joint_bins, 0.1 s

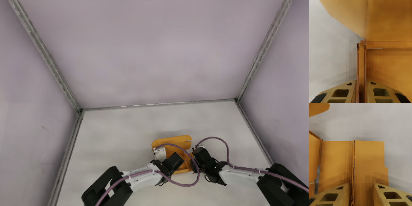R joints 32 91 34 0 13 22, 304 -160 17, 56 8 -82, 11 -99 -2, 23. L joints -54 109 63 -24 -30 -53, 299 38 36, 57 6 -82, 9 -100 -1, 6. Camera -41 63 884, 68 -2 -73, -7 -100 -3

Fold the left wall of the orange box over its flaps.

128 128 128 128 128 128 60 128 128 128 128 128 128 7
